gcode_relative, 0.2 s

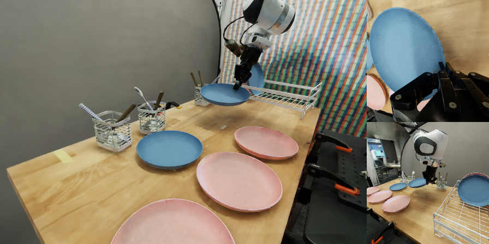R 557 -114 139, 10 38 -92, -4 -92 -39, 5. Camera 230 630 319, 59 -69 -42, -75 -66 3

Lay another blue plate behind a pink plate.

G91 G1 X-2.2 Y33.5 Z-33.2 A1.9 B1.4 C-2.4 S0.4
